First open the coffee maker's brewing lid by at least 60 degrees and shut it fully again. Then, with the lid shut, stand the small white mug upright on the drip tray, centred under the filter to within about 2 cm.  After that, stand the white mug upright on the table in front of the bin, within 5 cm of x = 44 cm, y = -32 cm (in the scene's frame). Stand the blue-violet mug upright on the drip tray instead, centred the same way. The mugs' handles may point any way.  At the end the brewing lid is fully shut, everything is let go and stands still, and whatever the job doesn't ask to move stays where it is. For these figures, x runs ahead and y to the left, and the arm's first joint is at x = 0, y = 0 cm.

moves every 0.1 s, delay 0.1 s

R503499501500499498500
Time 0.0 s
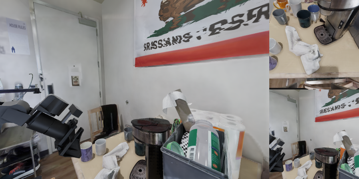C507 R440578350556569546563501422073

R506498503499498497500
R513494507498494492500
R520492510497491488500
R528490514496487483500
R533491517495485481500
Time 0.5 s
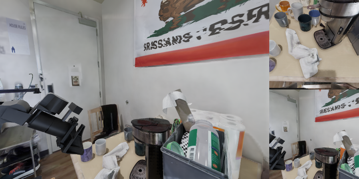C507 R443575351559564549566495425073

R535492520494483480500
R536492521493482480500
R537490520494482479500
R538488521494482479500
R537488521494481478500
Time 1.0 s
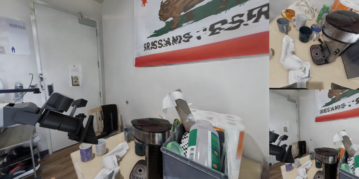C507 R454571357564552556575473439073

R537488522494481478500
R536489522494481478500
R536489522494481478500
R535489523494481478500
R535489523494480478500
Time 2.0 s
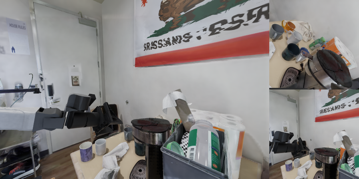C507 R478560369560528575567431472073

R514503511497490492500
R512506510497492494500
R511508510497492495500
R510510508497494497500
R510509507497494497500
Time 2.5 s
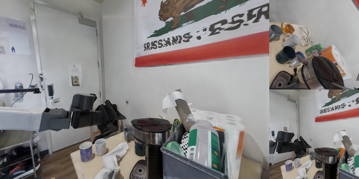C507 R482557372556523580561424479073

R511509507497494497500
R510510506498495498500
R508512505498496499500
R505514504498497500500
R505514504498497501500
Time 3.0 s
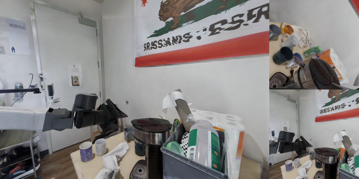C507 R484556373554521582558421482073

R505516503498498502500
R504516503498498502500
R504515502498499502500
R502510501
R501505500
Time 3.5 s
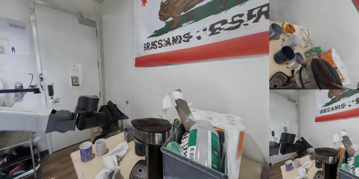C507 R485559374552523582559421484073

hold
hold
R502500504501499500500
R503499508502498499500
R509495521505495497500
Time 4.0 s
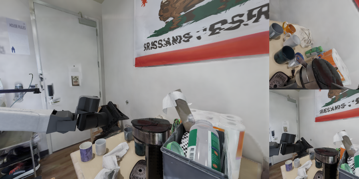C507 R485559374552522583559421484073

R514489531507493495500
R517483540509492493500
R516481540509492493500
R511481540509492494500
R503483529507494496500
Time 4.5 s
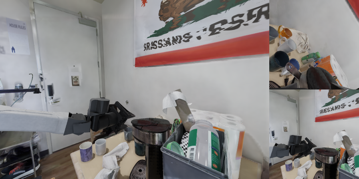C507 R494558385547513587554418484073

R502487524505496498500
R503490521504497500500
R505492521504498500500
R503497520503498501500
R501501517502498502500
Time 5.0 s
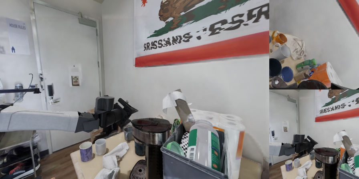C507 R497555391545508589552416482073

R501500516502499502500
R501498515
R500498514
R501498514
R500500512501500503500
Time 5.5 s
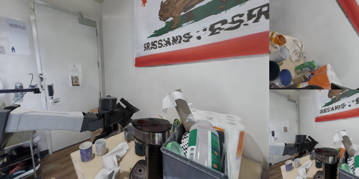C507 R500555395543507590551416482073

R499502510500500503500
R497503507500500504500
R497504506500500504500
R497505506500500504500
R497505506500500504500
R497505505500501504500
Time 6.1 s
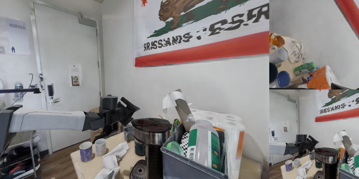C507 R500555396543506590551416481073

R498505503499501504500
R500504501499501503500
R502503498
R503502497
R502502497
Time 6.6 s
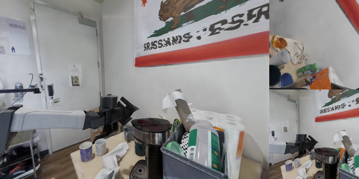C507 R499555398542508591554418482073

R502501497
R502501498
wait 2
R501503498500501500500
R502505496499501501500
R505509491498502503500
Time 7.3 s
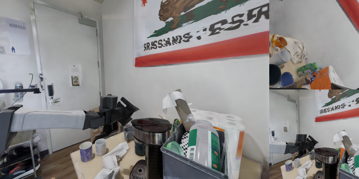C507 R499556398543508590554418482073

R506513487497502504500
R510512483497503504500
R512510480498504503500
R511507482499504502500
R509505486499503502500
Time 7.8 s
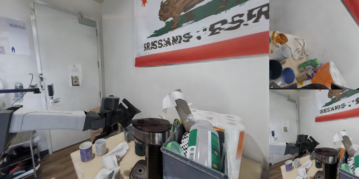C507 R502558394545511589556419482073

R505505491
R503505494
R502501494
R502497494501501501500
R501490495502501502500
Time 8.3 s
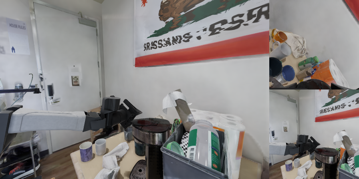C507 R503559392546512588556420481073

R501483495503501502500
R501475494505502502500
R501470494507502501500
R504466491510503502500
R507461489512503503500
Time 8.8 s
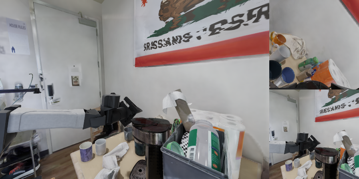C507 R503555392547511588559423478073

R513451485516504504500
R518446481519504505500
R524451478520505507500
R527458477520504508500
R529467478520503508500
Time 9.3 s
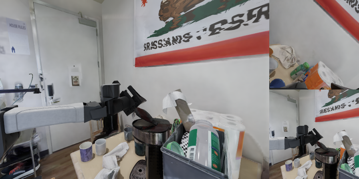C507 R508537387552496586562432460073

R528473479519502508500
R521481485515501506500
R513484490511500504500
R507486494508499502500
R505486495507499500500
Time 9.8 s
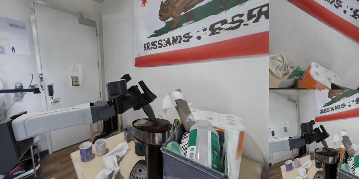C507 R519531381557487581565447446073

R505487494505499500500
R505489493505499499500
R506489492504500499500
R503492494503499499500
R502493496
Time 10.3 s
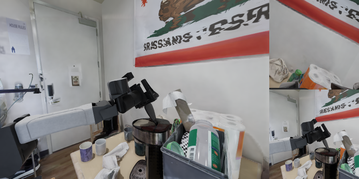C507 R521528380557483580566452443073

R500494497
R500494497
R500494497
R500494497
R500494497
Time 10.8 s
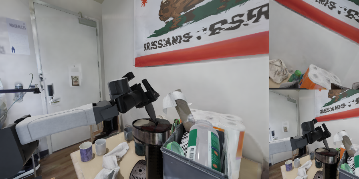C507 R521528379558483580566453442073

R500495498
R499496500
R498497502
R498498502
R498499502
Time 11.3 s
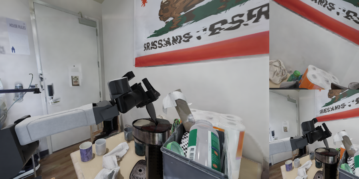C507 R522527378557482580566452442073

R499500502
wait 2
R499502501
R500502501
R500502501
R500502501
R500502501
R500502501
R497504503498500501500
R494505504497500500500
R486511508493499498500
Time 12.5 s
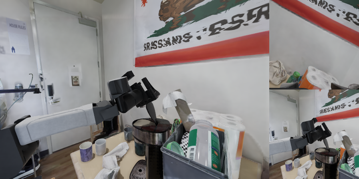C507 R522527378557481580566452442073

R478514512489499496500
R466508516486498492500
R457494518485496486500
R461479511488497484500
R467482507487498483500
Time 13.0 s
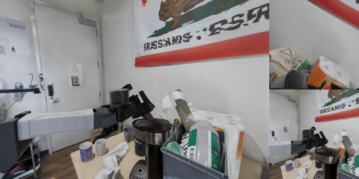C507 R515545385553496584570446453073

R471492505486498483500
R477497502487499486500
R480502503487499488500
R481502503488499488500
R481504501488499488500
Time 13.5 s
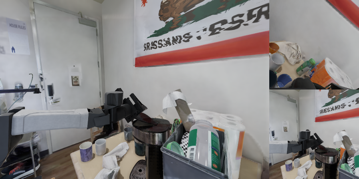C507 R508551390549504587565432467073

R481505501487499489500
R484499500489500489500
R485499499490500490500
R479497501492500494500
R474493502494501497500
